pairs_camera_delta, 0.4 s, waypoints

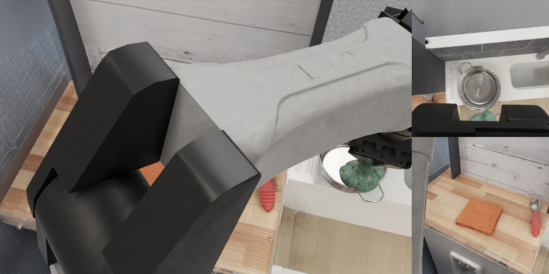R 202 27 564, 17 9 98, 94 30 -19, 12. Camera 603, 0 -57 -82

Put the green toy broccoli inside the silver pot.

position x=+32 y=-37 z=+80 rotation rx=+5.0 ry=+4.6 rz=-2.3 grip=-12
